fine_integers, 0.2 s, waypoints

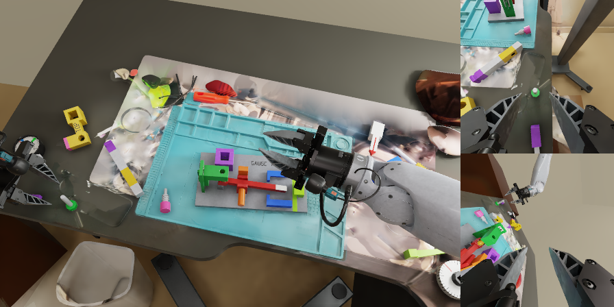R 434 25 197, 25 97 3, 35 -12 93, 36. L 313 463 77, 1 -50 -87, -100 0 -1, 45. Camera 83 40 790, 47 7 -88, 16 -99 0
43397,2517,19704,-6632,-20237,-21916,3649,31278,46314,7705,19251,-19343,5234,4536

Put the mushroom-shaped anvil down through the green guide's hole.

43577,2370,19856,-6298,-20155,-22322,3772,31267,46295,7702,19246,-19351,5230,4600
